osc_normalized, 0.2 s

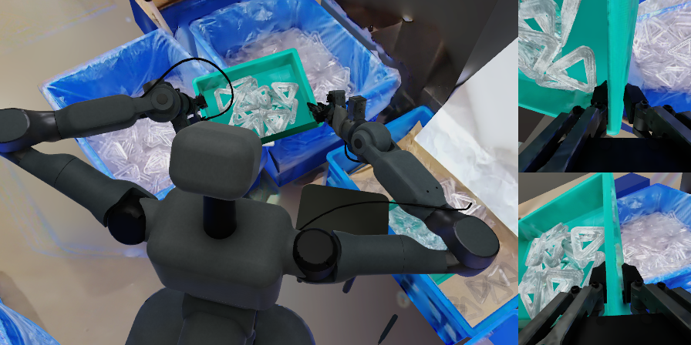R 543 -121 606, 66 61 -44, 56 -79 -25, 17. L 472 203 588, 65 -10 -75, -35 83 -42, 17. Camera -434 -190 1720, 53 13 -84, 23 -97 0

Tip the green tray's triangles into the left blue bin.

[0.096, 0.153, 0.006, 0.001, 0.009, 0.044, 1.00, 0.038, 0.142, 0.007, -0.001, -0.010, 0.057, 1.00]
